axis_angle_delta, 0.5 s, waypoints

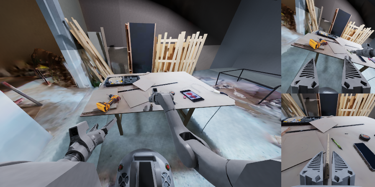R 594 -94 76, 79 3 -61, 4 -100 0, 39. L 208 251 184, 92 -3 -40, 11 -94 32, 119. Base. Camera -114 28 612, 84 0 -55, 0 -100 -1

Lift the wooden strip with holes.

right position: 1.4 0.4 -3.9; rotation: 0.33 0.11 0.94 0.5; gripper: 3.9
base: 0.0 0.0 0.0
